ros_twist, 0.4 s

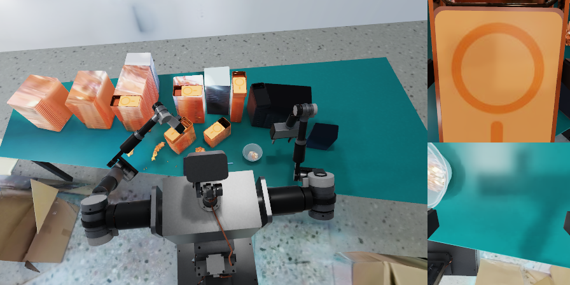R 391 -411 205, -1 1 -100, 1 -100 -1, 82. L 540 149 190, 16 -18 -97, -74 -67 0, 78. Camera -191 -9 1401, 46 -3 -89, -9 -100 -2

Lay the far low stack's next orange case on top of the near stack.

right_twist: {linear: {x: 0.000, y: 0.000, z: 0.000}, angular: {x: 0.00, y: 0.00, z: 0.00}}
right_gripper: {position: 0.082}
left_twist: {linear: {x: 0.000, y: 0.000, z: -0.008}, angular: {x: 0.00, y: 0.00, z: 0.00}}
left_gripper: {position: 0.072}
